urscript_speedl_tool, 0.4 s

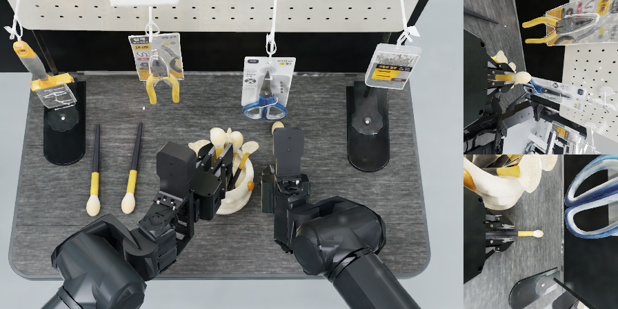R 89 1122 435, -2 77 64, 100 1 2, 23. L -17 967 413, 42 37 83, 90 -14 -40, 13. Camera 1143, 0 92 39, 100 0 0

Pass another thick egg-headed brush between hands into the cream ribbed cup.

speedl(in_tool([-0.001, -0.004, 0.000, 0.00, -0.01, -0.01]), a=5) # right
rq_move(255) # right
speedl(in_tool([-0.003, 0.000, -0.001, 0.01, -0.02, -0.01]), a=5) # left
rq_move(166) # left
